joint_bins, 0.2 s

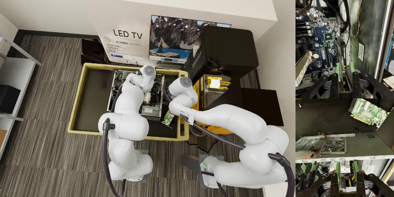R joints -1 18 43 -116 -1 140 133, 470 125 207, 1 26 -97, -100 4 0, 35. L joints 14 25 -21 -118 19 155 -107, 653 235 118, 25 -1 -97, 97 -3 25, 25. Camera 146 218 1218, 30 2 -95, 7 -100 0

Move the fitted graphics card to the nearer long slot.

129 130 127 126 126 132 129 101 127 132 129 129 129 129 127 74
